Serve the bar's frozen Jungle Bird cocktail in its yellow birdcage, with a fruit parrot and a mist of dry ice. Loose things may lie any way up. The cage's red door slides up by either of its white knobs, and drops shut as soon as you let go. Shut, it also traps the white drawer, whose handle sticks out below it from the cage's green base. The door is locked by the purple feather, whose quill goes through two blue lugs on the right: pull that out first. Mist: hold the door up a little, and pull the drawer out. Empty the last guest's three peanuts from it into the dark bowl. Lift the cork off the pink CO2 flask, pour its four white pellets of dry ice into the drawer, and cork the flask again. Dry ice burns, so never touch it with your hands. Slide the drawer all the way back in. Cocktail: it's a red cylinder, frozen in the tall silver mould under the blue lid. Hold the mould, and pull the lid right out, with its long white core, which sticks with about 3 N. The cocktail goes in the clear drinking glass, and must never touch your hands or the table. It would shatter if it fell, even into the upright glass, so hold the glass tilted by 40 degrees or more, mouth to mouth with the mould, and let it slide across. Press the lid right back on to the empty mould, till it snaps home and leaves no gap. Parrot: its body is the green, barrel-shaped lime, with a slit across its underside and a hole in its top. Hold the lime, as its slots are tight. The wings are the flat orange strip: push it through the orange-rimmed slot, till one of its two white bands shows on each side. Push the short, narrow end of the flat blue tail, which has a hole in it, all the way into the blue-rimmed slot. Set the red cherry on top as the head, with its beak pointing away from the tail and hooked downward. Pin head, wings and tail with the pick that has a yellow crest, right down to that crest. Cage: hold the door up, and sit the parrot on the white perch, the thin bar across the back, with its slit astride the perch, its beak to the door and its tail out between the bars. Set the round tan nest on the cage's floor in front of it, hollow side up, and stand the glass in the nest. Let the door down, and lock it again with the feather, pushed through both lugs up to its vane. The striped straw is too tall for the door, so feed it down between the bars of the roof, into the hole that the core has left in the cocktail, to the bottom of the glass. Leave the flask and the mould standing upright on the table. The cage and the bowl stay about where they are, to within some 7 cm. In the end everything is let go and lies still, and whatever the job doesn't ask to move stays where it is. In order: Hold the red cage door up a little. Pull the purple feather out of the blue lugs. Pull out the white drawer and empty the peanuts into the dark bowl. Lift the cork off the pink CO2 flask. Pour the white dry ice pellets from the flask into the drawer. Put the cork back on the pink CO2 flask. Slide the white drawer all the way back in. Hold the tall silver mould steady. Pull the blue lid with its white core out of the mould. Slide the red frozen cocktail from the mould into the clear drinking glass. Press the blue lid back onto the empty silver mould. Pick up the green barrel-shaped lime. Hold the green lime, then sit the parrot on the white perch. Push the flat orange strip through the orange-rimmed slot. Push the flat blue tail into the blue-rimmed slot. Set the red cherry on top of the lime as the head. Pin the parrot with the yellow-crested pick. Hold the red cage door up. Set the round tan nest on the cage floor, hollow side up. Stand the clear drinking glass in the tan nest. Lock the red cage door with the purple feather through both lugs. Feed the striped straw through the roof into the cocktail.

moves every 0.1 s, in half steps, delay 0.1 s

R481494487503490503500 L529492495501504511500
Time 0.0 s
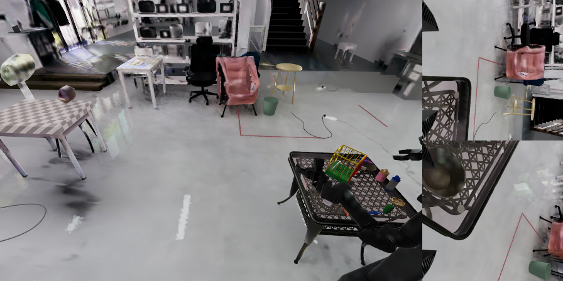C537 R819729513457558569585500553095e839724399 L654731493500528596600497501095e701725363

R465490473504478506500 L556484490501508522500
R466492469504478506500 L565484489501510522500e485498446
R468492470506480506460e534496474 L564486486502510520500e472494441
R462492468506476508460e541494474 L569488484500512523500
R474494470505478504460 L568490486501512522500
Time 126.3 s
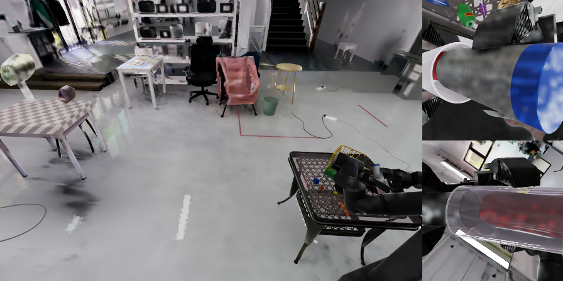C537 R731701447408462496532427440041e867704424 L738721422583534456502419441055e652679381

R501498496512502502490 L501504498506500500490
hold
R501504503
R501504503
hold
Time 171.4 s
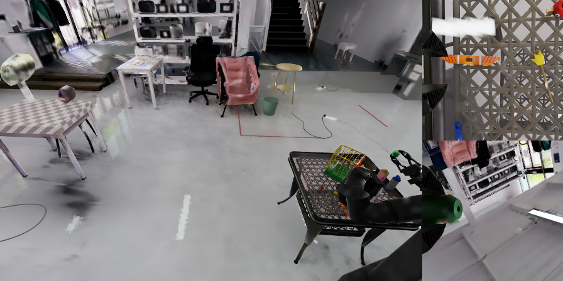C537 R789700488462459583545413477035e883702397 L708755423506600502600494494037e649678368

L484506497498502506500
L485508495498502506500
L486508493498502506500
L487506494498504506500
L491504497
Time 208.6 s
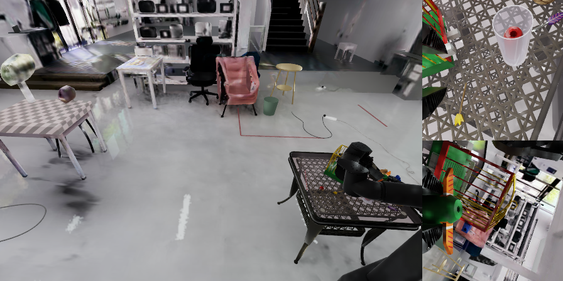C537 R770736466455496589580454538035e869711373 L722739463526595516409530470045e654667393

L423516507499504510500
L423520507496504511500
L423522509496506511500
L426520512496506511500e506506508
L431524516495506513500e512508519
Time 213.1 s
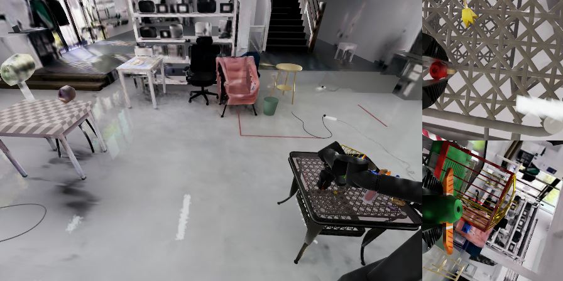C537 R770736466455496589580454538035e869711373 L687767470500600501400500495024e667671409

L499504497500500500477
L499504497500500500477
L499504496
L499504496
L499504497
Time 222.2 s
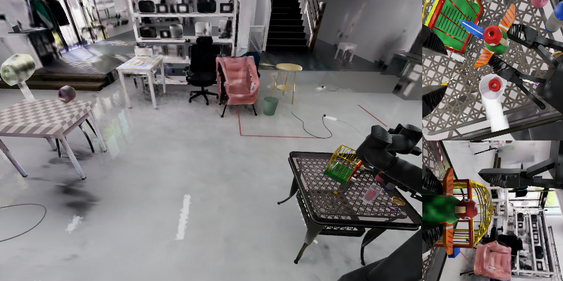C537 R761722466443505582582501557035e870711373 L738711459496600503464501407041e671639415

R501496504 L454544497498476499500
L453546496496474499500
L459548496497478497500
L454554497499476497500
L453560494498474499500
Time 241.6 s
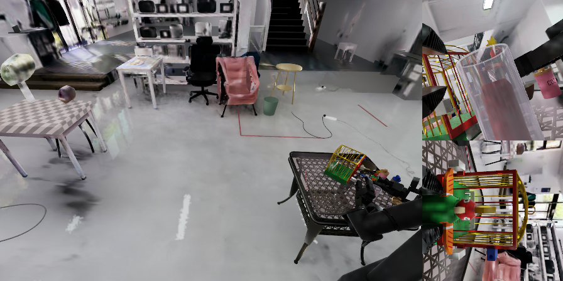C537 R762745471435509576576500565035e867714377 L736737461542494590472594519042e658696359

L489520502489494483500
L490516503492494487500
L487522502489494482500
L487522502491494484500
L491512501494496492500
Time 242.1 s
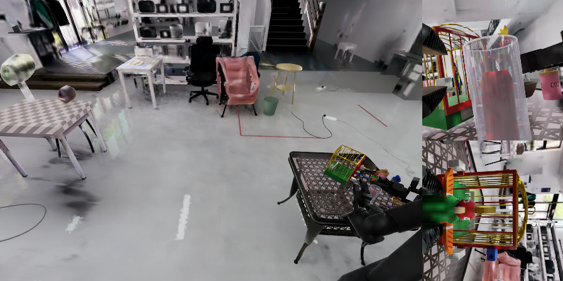C537 R762745471435509576576500565035e867714377 L733743462537497593488599508042e659698358

L493508502494498492500
L492510504495496490500
L490510503494496492500
L494512500494498492500
L491508501496496492500
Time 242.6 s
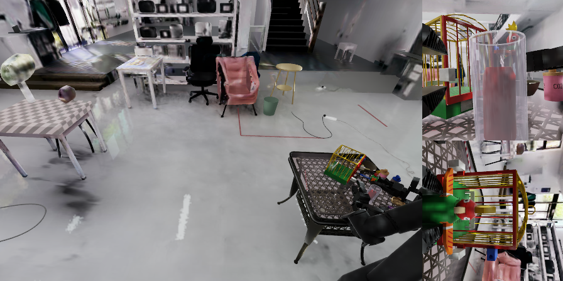C537 R762745471435509576576500565035e867714377 L732745462535499594495600503042e659698358

L489512501494496494500
L493508502496498494500
L497502503
L496502501
hold
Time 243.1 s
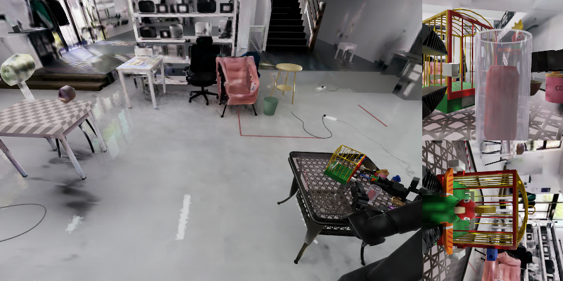C537 R762745471435509576576500565035e867714377 L731747462533501594500600499042e659698358

hold
L504500518
L508500532
L509496535
L507496530
L505498523
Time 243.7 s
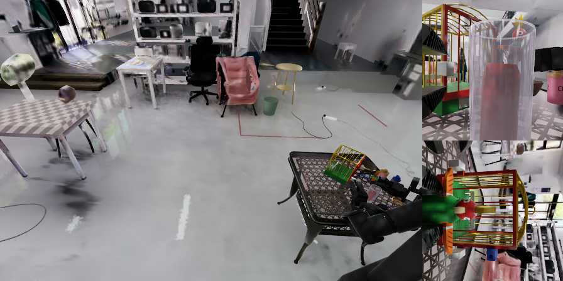C537 R762745471435509576576500565035e867714377 L733748467533501594500600499042e661700360

L504496520
L502498518
L502498518
L502498518
L502496518
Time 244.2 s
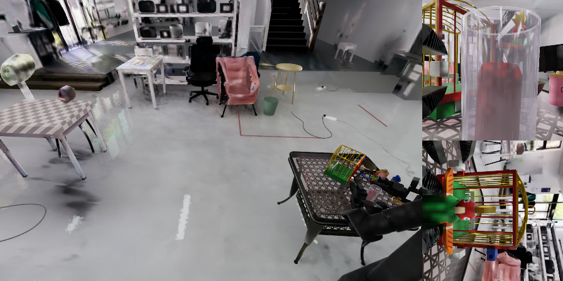C537 R762745471435509576576500565035e867714377 L734748471533501594500600499042e662702363

L502498513
L499498508502500501460
L499498504500500500460
L499496504500500500469
L497502503500500500480
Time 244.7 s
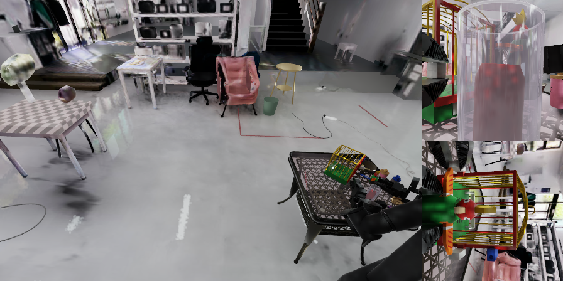C537 R762745471435509576576500565035e867714377 L735747472534500594500600500022e663702364

L497502501500498500480
L497500501500498500480
hold
hold
hold
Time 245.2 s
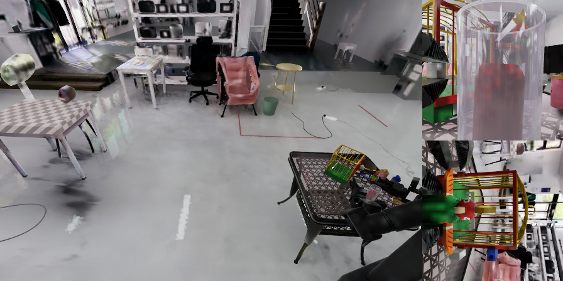C537 R762745471435509576576500565035e867714377 L735747473533500594500600500022e663702364

hold
L497460501
L499420502
L501396503
L501394503
L501394503
L501394503
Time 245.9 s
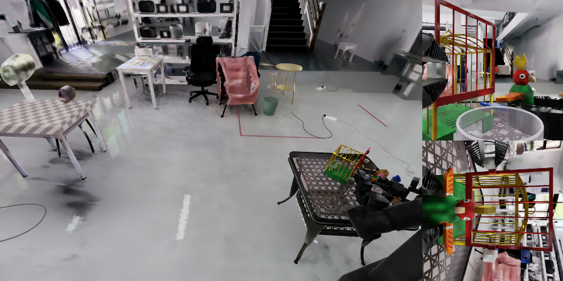C537 R762745471435509576576500565035e867714377 L734728472533501595500600499022e657695362

L501392503
L501392503
L501434503
L502474501
L502496501e503504492
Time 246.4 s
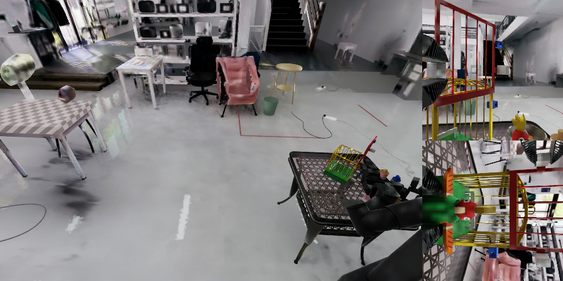C537 R762745471435509576576500565035e867714377 L734708473533500595501600499022e653689361

L502496501
hold
hold
hold
R481504523500498500490
R465506547
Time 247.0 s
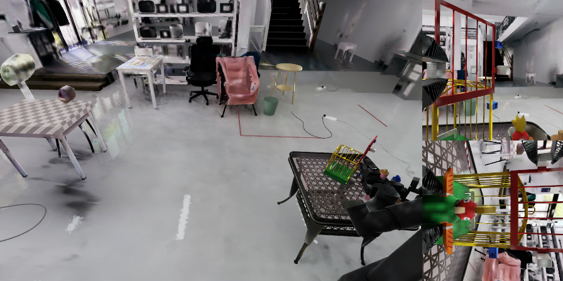C537 R762746472435509575576500565035e866714378 L734708473533500595500600500022e653689360

R474500538
R471498534
R457504544
R469496534
R469498534
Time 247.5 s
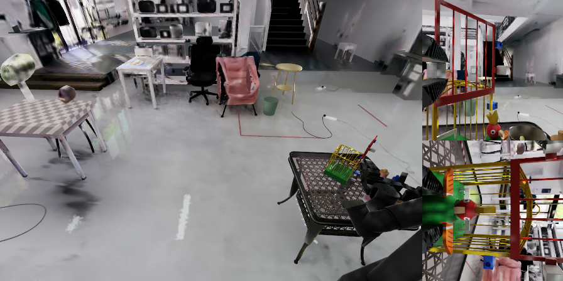C537 R753745483435509575576500566035e857720385 L734708473533500594500600500022e653689360

R459504545
R469496534
R469498534
R457502544
R452494553
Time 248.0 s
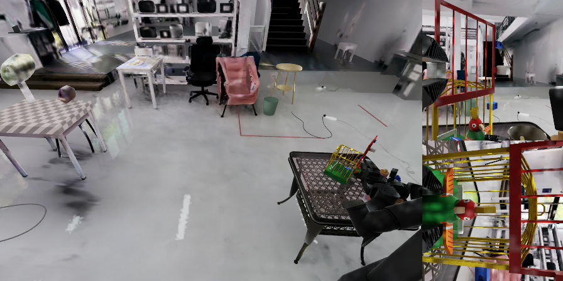C537 R745747491435509575575500566035e850722392 L734708473533500594500600500022e653689360

R455494552
R455496550
R456492548e465498558
R459492545e473494559
R464492538
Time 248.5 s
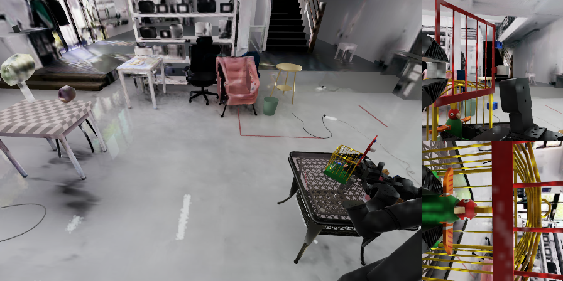C537 R734745504435509575576500565035e839724403 L734708473533500594500600500022e653689360

R474494525
R478496520
R480500521e492490535
R481498519e497488539
R487498513
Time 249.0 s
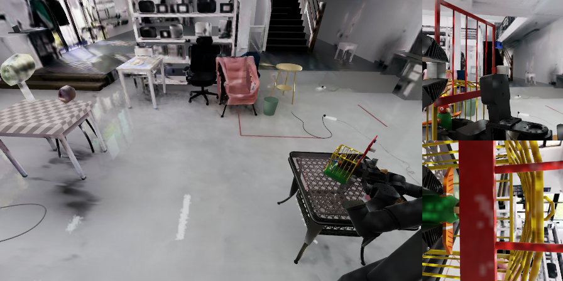C537 R729744511435509575576501565035e834722411 L734708473533500594500600500022e653689360

R490500509
R490500509
R489498509
R489498509e501490528
R489500509e502488530
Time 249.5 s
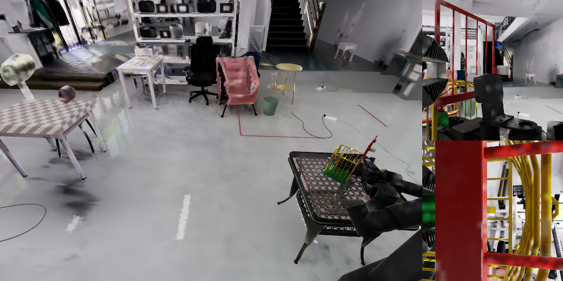C537 R726744513435509575576500565035e832721415 L734708473533500594500600500022e653689360

R490500509
R494500504
hold
hold
hold
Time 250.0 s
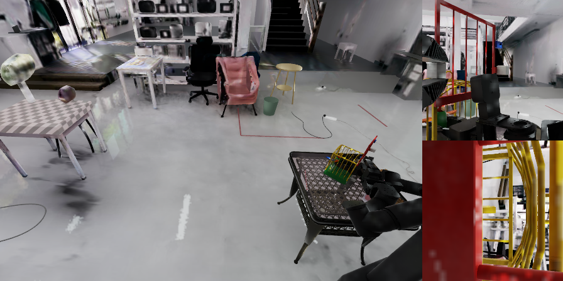C537 R725744514435509575575500566035e832720418 L734708473533500594500600500022e653689360

hold
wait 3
R500506500
R500510500
R500510500
R499510502
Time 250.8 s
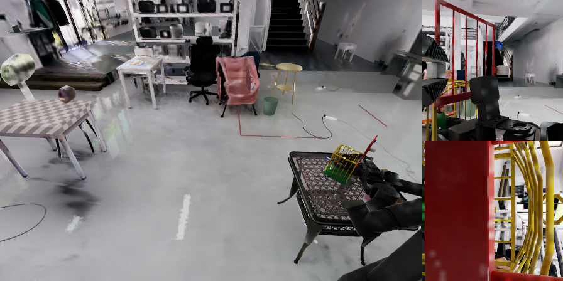C537 R725746514435509575575500566035e832720419 L734708473533500594500600500022e653689360

R499508502e505492516
R499506502e506492519
R499506502
R499504502
R502508501
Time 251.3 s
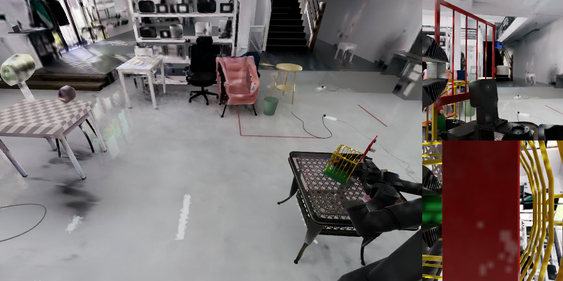C537 R725747515435509575575500566035e832719421 L734708473533500594500600500022e653689360

R500510500
R501508498e504494512
Re506494513
hold
hold
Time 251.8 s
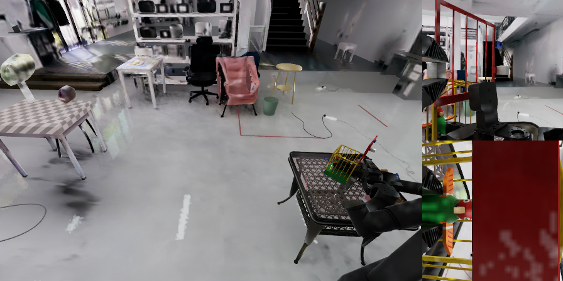C537 R725748515434509575575500566035e832718422 L734707473533500594500600500022e653689360

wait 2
R502502501498502499516
R502502501498502499516
R500500500500500500513
R500502500500500500506
hold
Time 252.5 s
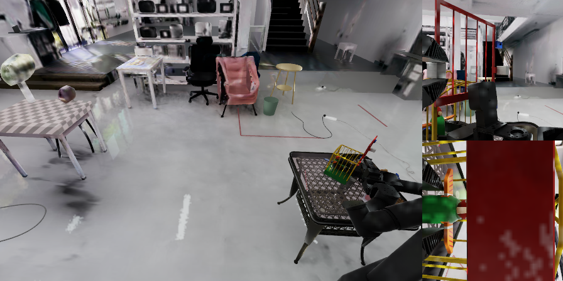C537 R725748515435509575576500565049e832718422 L735707473533500594500600500022e653689360

hold
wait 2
R510500489
R519500477
R525504471
R524504468
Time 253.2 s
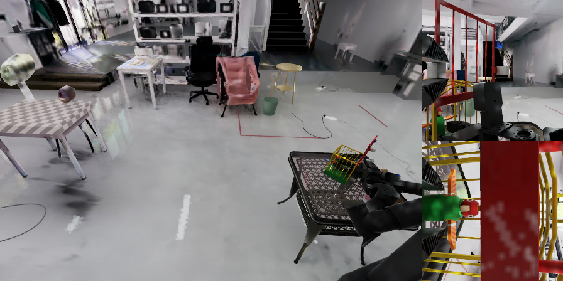C537 R727748513435509576576500565050e835719421 L735707473533500594500600500022e653689360

R534504457
R542502445
R539504448
R539502448
R544502445
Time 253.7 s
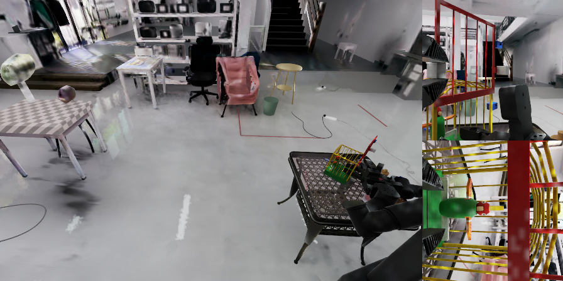C537 R737748502435509576576500565050e847719415 L735707473533500594500600500022e653689360

R539504448
R540502446
R545498444498498499500
R544500445
R544496447495500496500
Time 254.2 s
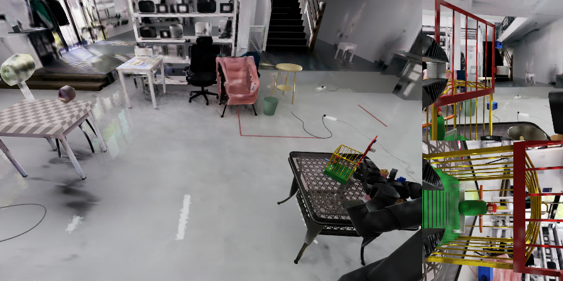C537 R748748489435510575576500565050e861716408 L735707473533500594500600500022e653689360

R546496446492500493500
R549492445491498495500
R532494462494498498500e537480473
R534498463495500496538e535480472
R547498455494502494538
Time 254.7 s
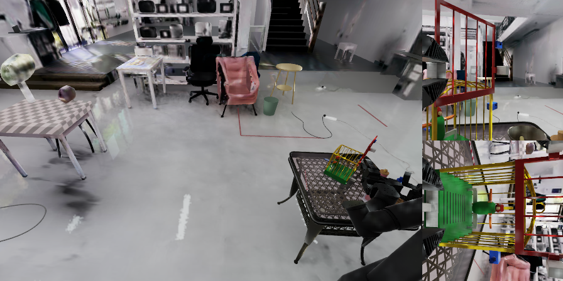C537 R760746477435517574576500566059e875708402 L735707473533500594500600500022e653689360

R554502447492500493529
R535500461493498495512
R534504463493500495500
R545506456493500495500
R552512446492500493500
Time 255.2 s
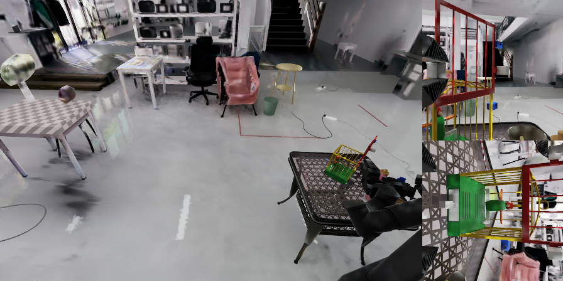C537 R770747467436524573576500566089e884700399 L735707473533500594500600500022e653689360

R536508462494500494500
R533512461493500495500
R543516456493500495500e527464484
R551522446492498493500
R536514464493500495500
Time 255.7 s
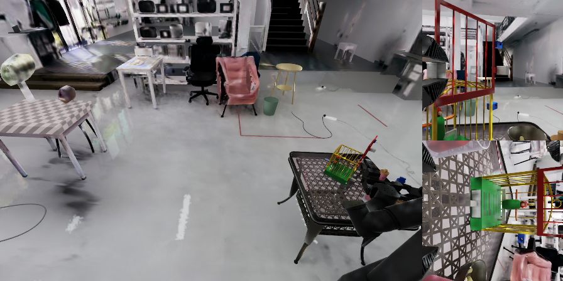C537 R781750456438531572576500565089e891690397 L735707473533500594500600500022e653689360

R535518466493500495500
R543524456493500495500
R547532449492500493500
R535524461492500493500
R529520470494500494500
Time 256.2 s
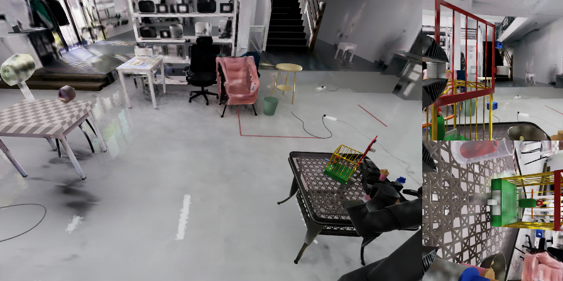C537 R792755446440538570576500565089e896683396 L735707473533500594500600500022e653689360

R526518473
R524520472495500496500
R522518478
R517512482
R514512484497498497500
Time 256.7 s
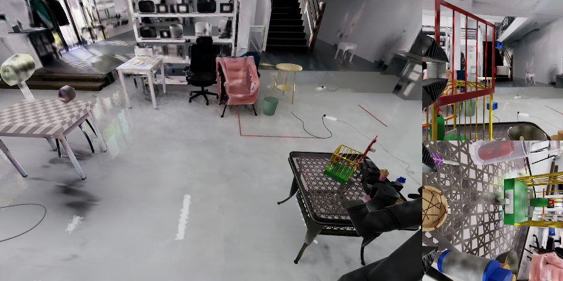C537 R797759441441541569576500565089e897680396 L735707473533500594500600500022e653689360

R511510487
R510506489
R511506487
R510508489496500499500
R510510489
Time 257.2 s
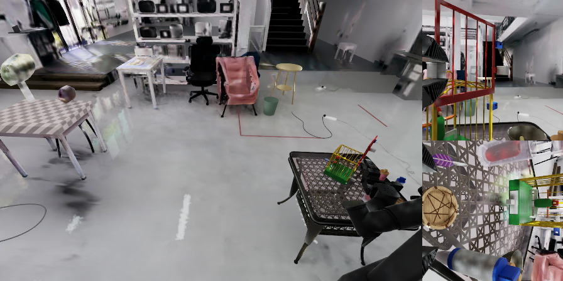C537 R800761438441543568575500566089e898679396 L735707473533500594500600500022e653689360

R505506491
R502504494
hold
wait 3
R487508508
R476514519
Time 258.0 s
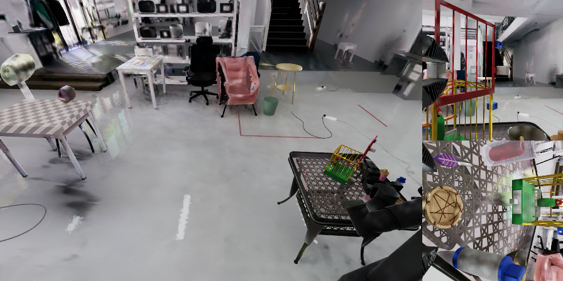C537 R800763437441545567575500566089e897679396 L735707473533500594500600500022e653689360

R476512528
R483508526
R486508521
R488506517
R490504516
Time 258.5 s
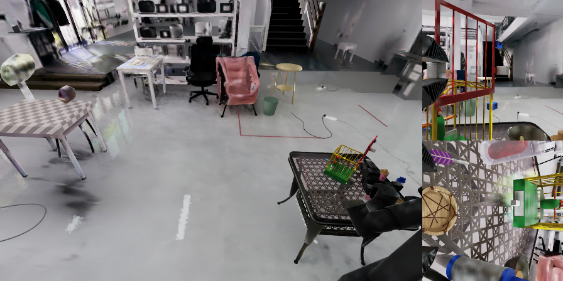C537 R796765441441545567575501566089e895684394 L735707473533500594500600500022e653689360

R493504514
R493504514
R493504514
R493504514
R495502509
